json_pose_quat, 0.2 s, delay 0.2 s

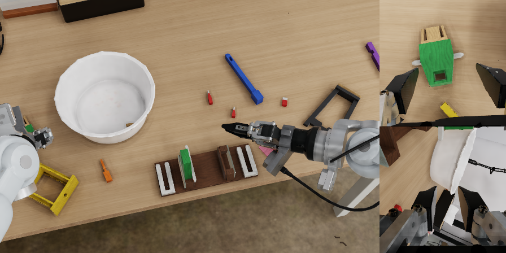R 595 -110 113, 54 79 -30, -5 39 92, 26. L 704 323 62, 57 9 -82, 13 -99 -2, 70. Camera 181 80 1010, 44 -11 -89, -24 -97 0
{"right": {"position": [0.595, -0.110, 0.113], "rotation": [0.249, 0.135, 0.795, 0.536], "gripper": 0.026}, "left": {"position": [0.704, 0.323, 0.062], "rotation": [0.030, -0.951, -0.057, -0.302], "gripper": 0.070}}

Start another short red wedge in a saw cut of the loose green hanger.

{"right": {"position": [0.605, -0.116, 0.106], "rotation": [0.236, 0.292, 0.732, 0.569]}, "left": {"position": [0.712, 0.338, 0.059], "rotation": [0.030, -0.953, -0.108, -0.281]}}
